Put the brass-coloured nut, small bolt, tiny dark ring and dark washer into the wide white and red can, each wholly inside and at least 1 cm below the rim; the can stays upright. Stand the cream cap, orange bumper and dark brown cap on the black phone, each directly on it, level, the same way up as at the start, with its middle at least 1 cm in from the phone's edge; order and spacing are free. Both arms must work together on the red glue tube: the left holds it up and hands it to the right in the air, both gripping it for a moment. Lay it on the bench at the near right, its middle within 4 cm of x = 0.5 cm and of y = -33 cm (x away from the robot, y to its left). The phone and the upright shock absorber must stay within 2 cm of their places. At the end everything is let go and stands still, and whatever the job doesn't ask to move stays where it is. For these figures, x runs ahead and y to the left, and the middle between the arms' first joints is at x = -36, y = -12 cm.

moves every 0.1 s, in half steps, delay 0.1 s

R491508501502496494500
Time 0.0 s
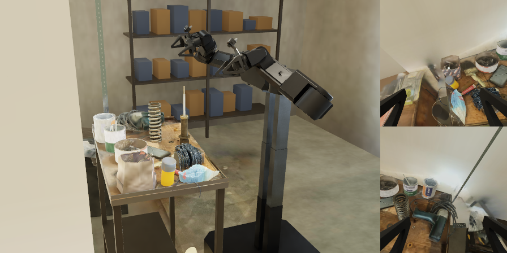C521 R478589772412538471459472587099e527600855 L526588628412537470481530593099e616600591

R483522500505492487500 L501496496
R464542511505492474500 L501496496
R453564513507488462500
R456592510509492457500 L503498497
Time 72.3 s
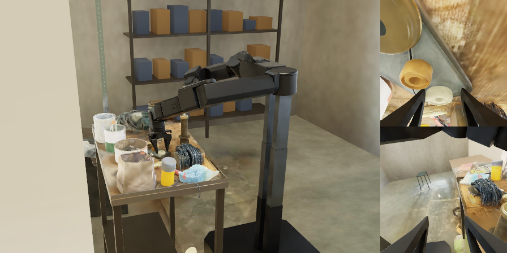C521 R516649719533520408406516470049e507630839 L465692674512596475592498540047e517606652

L493430459506494508500
L499432432507492509500
L509444391510488508492
L512456375514488509492
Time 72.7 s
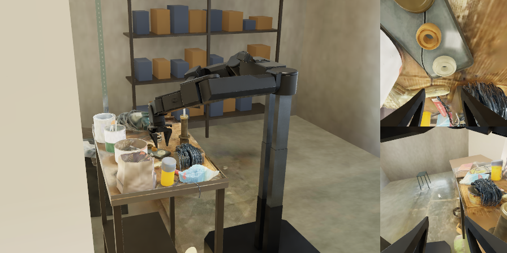C521 R516649719533520408406516470049e507630839 L465683668511597477591500542047e519600647

L526476378511488506493
L534490385505488504500
L533494418500490494500
L529492440496486482500
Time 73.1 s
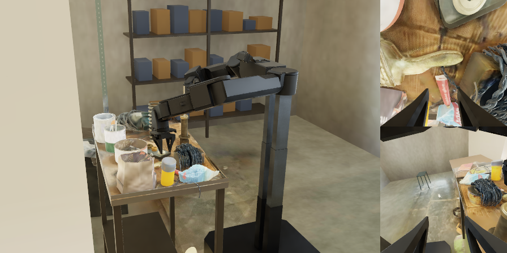C521 R516649719533520408406516470049e507630839 L472681643511598486587497549038e529597629

L513500458493486483500
L501508462493488489500
L504522478498492495500
L503528484
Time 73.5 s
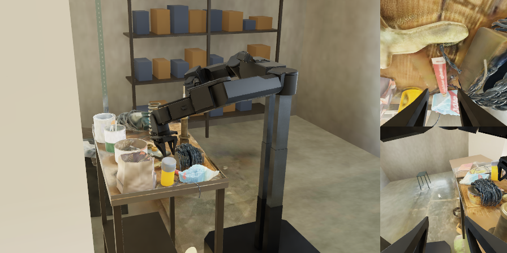C521 R516649719533520408406516470049e507630839 L475681636522596485583489555038e529599629

L503512491
L501500490
L497492490
L497492490
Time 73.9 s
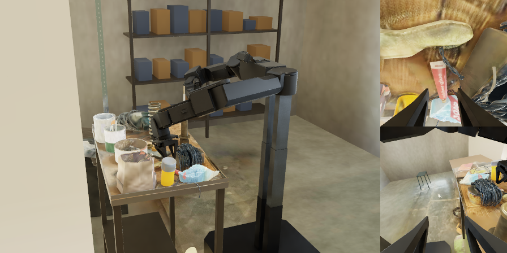C521 R516649719533520408406516470049e507630839 L476685636524596485582489556038e529601629

L497492490
L497492490
L496492492
L498496495
L499496496
L499496496
L499496497
L499496497
L499496497
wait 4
L503518492497496501500
L507536487496492505500
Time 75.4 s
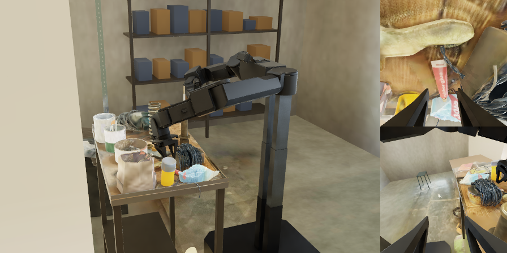C521 R516649719533520408406516470049e507630839 L476685635523596484582490557038e529601629

L514548490
L525556496
L520552505502502494500
L513540507e501538496
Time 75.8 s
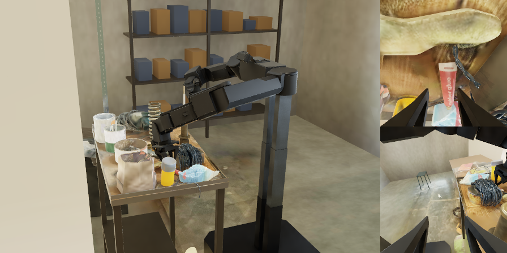C521 R516649719533520408406516470049e507630839 L476691632520597483580494560038e530604627

L504526506e501530496
L504522514507498498500
L502514505
L500510506
